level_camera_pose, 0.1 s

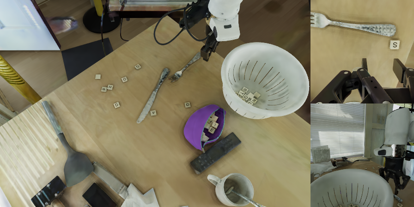R 202 651 526, 4 100 3, 59 -5 80, 46. Camera 721, 0 90 44, 100 0 0
R551663381504600503559495580046

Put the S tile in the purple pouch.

R552666390500600500560500580046
